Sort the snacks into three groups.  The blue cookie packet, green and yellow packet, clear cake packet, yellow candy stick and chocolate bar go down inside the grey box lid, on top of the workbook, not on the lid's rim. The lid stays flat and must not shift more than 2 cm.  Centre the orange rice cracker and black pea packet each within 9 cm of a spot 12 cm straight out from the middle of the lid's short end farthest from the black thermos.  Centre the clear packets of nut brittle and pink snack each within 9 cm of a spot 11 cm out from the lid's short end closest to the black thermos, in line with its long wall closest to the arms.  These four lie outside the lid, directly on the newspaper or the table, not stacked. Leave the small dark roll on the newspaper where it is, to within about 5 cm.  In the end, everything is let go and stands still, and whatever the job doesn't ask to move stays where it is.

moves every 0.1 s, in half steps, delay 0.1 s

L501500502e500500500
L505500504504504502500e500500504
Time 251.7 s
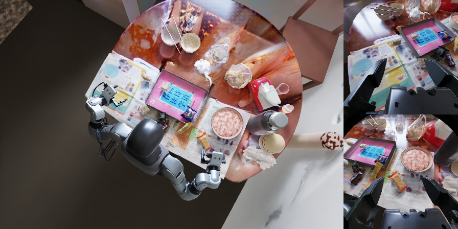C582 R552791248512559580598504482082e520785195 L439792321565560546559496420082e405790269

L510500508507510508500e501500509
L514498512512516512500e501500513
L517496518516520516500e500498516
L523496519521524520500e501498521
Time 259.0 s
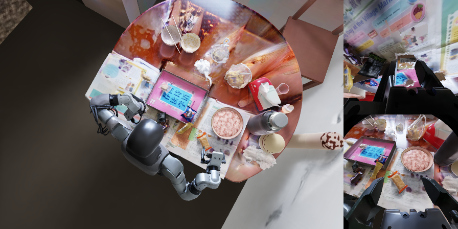C582 R552791248512559580598504482082e520785195 L459821303515598509441502581035e412769302

L502460496
L502480496
L502494499
L502496503
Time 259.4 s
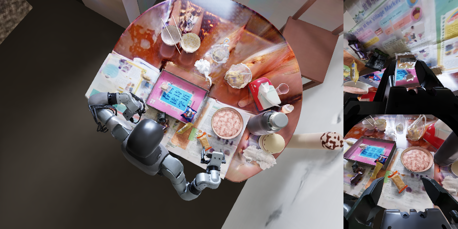C582 R552791248512559580598504482082e520785195 L459816303516598508441503581035e412765303

L502496503
L502496503
hold
hold
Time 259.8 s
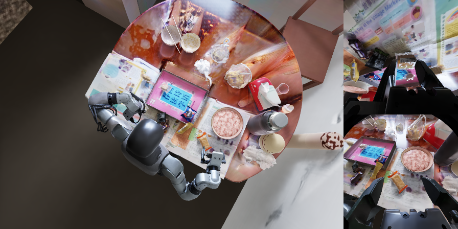C582 R552791248512559580598504482082e520785195 L459816303516598508441503581035e412765303

hold
L506500506502498499500e503502501
L520506518503496493500e511514507
L543514533506494490500e525528518
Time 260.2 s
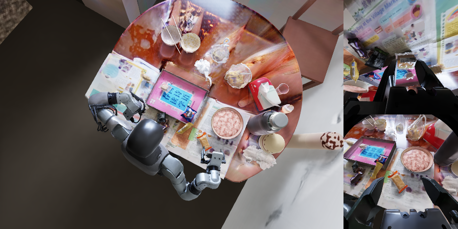C582 R552791248512559580598504482082e520785195 L461815303517598508441504581035e414767304

L561522547509494488500e541538526
L571524553511496491500e556536532
L572528550513498495500e563530532
L568526548516502500500e567522530
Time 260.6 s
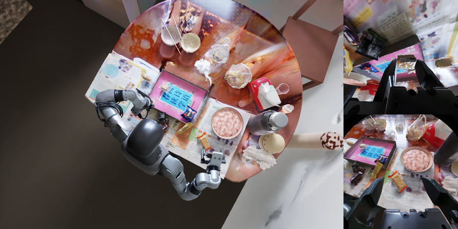C582 R552791248512559580598504482082e520785195 L475818312526595515440504580035e421772309

L556520539515502502500e558512523
L537514527514502503500e541506515
L515508514508502502500e517502506
L506504506
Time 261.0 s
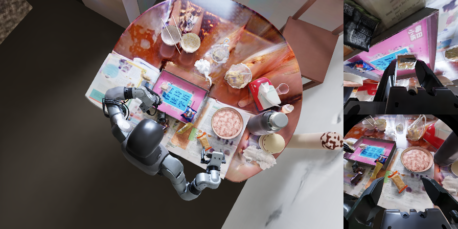C582 R552791248512559580598504482082e520785195 L482821317524595521441497581035e429774312

L505500504
L504498502
L504498502
L505498501
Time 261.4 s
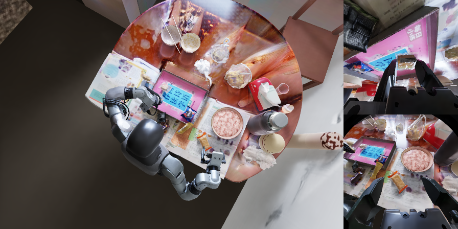C582 R552791248512559580598504482082e520785195 L482821317524595522441497581035e430774312

L504498502
L504498502
hold
hold
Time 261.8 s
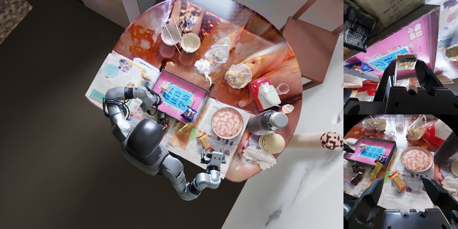C582 R552791248512559580598504482082e520785195 L482821317525594522441496581035e430774312

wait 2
L500510500500500500490
L500520500
L499528498
L498530501500498500467
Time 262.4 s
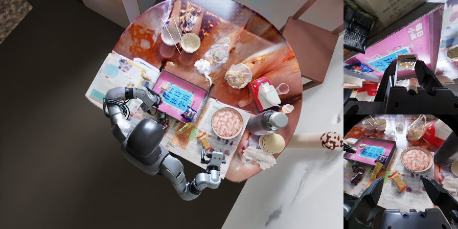C582 R552791248512559580598504482082e520785195 L483823317525594522442497581033e430775312

L498532501500498500467
L498532501500498500468
L498526501
L498522501
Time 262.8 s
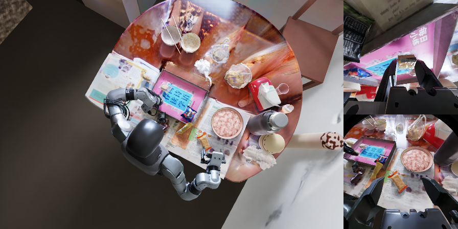C582 R552791248512559580598504482082e520785195 L483828317525594522441497581033e430778311

L497516499
L496514498
L496510498499500503517
L499506498498500501517
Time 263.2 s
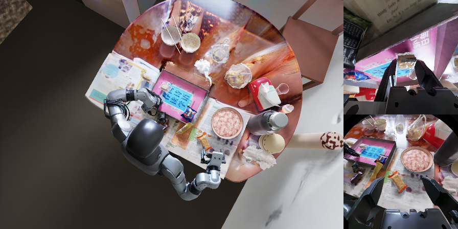C582 R552791248512559580598504482082e520785195 L483830318525594523441496581035e430779310

L499504498498500501514
hold
hold
hold
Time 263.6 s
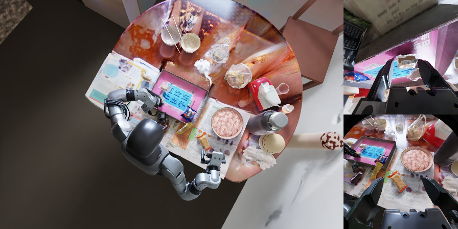C582 R552791248512559580598504482082e520785195 L483831318525594522441497581049e430778311

hold
L497492499
L497480499
L499460498
L501444495
L501436495497500499496
L499436494
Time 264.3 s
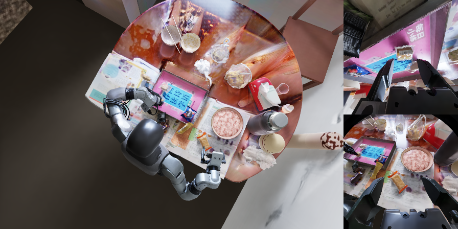C582 R552791248512559580598504482082e520785195 L483822318525594524441495581048e429774312

L474434504
L452432517
L430430530
L423430532
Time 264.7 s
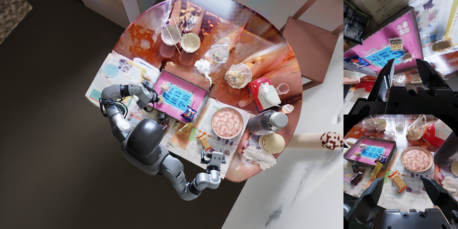C582 R552791248512559580598504482082e520785195 L475810322524594524441495580046e424765311

L416430539
L419428539
L447452525
L477478512
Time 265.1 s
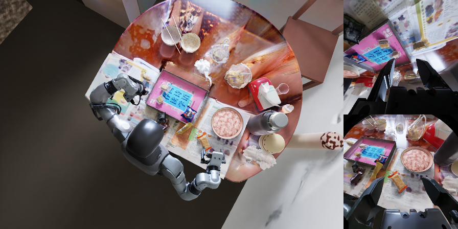C582 R552791248512559580598504482082e520785195 L461799329525594522441497581046e417757307

L495494503
L498498504
L498498504
L498498504
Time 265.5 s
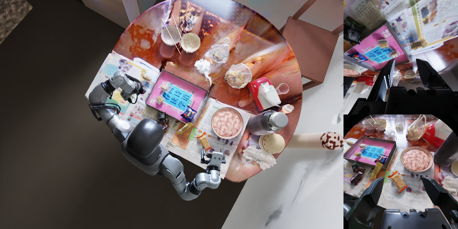C582 R552791248512559580598504482082e520785195 L461798329525594521442497581046e416756306

hold
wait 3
R499500503e501500502
R499500510501494497500e505502504
R496502521500486496500e510502508
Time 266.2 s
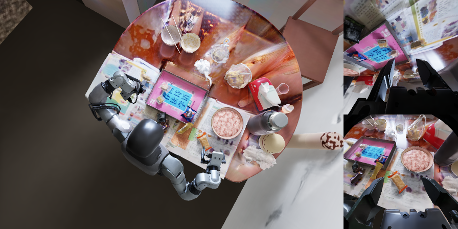C582 R552791248511559580598504483082e520785195 L461798329525594522441497581046e416756306

R493504535499478491500e517502513
R491504543498472489500e522502517
R487506552499466487500e527502521
R482506560499460482500e530502526
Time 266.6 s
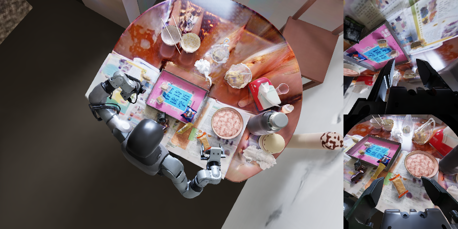C582 R550791256501558581600499499082e523786198 L461798329525594522441497581046e416756306

R474508566499454479500e532502530
R468508571497448476500e537500534
R460510573498444473500e538496536
R454510572499442470500e537494538
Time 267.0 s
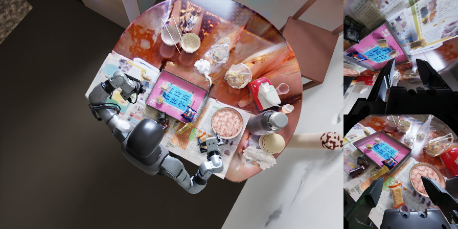C582 R545792268485559579594485529082e529786204 L461798329525594522441497581046e416756306

R446514570498440469500e536490541
R441516565498436466500e537488543
R437520559497434464500e536484544
R435524548496432463500e533482543
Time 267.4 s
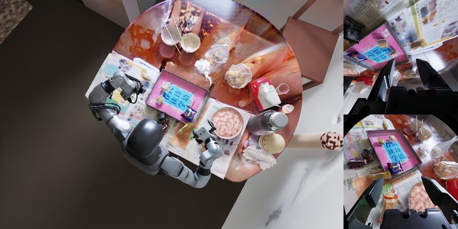C582 R535794280468564570572469562082e536784212 L461798329525594522441497581046e416756306

R435528539495432461500e532478542
R438534528495434461500e529474541
R441540519495434464500e527472537
R448542506495436464500e523472535
